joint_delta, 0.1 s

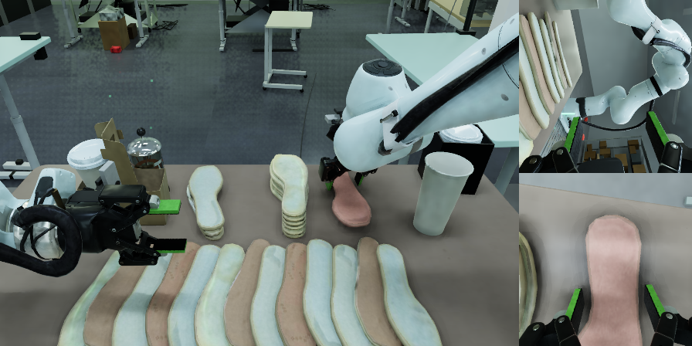R joints 12 27 5 -108 -11 152 17, 674 -196 16, 31 3 -95, 20 -98 3, 73. L joints -46 -17 42 -160 -89 102 63, 334 131 184, 0 -100 0, -4 0 100, 75. Camera -81 16 562, 83 0 -56, -1 -100 0

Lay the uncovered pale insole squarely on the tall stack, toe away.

R499454508466509485506505 L500500500500500500500501
